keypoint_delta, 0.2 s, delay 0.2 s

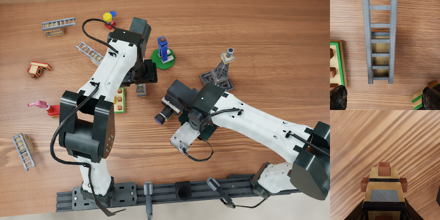R 88 787 190, 1 100 -1, -76 1 65, 31. L -91 785 350, 4 100 1, 99 -4 10, 63. Camera 883, -1 95 31, 100 1 0

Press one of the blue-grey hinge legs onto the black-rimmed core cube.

R500500500488501510512500490 L501508500491504497491498495
